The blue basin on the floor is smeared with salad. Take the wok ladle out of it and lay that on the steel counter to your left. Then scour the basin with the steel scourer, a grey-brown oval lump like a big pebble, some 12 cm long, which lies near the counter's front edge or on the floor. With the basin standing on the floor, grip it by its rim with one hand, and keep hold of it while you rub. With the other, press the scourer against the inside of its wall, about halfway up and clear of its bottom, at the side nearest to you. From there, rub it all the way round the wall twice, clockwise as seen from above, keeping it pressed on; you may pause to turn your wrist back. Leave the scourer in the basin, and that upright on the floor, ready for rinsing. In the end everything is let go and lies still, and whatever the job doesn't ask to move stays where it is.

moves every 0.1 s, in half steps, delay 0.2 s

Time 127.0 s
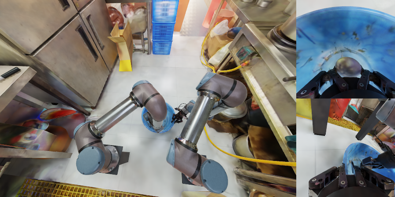C560 R555767320438564455422457546024 L509789334495599491417501556078

R501500504 L503508508506500498490
R501500504 L503508508
R501500504 L504506505506500498490
L504506505
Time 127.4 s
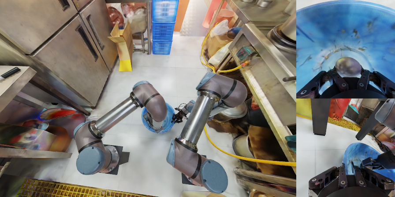C560 R555767320438564455422457546024 L510790335496600494417500556078

R502500503 L504506505505500496490
R502500503 L501506504
R502500503 L501506504
L501506504503498498490
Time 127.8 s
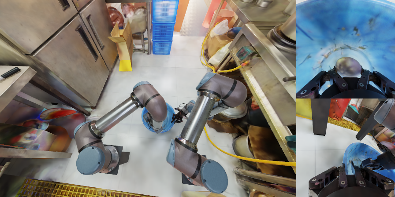C560 R555767320438564455422457546024 L511790336497600496417500556078

L501506504
R501500504 L501506504503500498490
R501500504 L501508504503500498490
R501500504 L500506503
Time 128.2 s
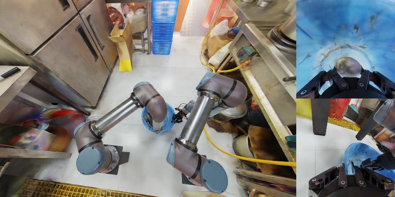C560 R555767320438564455422457546024 L511790337498600497417500556077

L500506503
L498504501
L497504500
R502500503 L497504500
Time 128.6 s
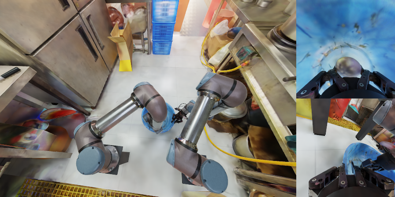C560 R555767320438564455422457546024 L511791337499600498417500556077

L497504500
L499504498
L499502498
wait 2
R501500504
R501500504 L499500498500500500514
L500500500502500499510
L500500500502500499510
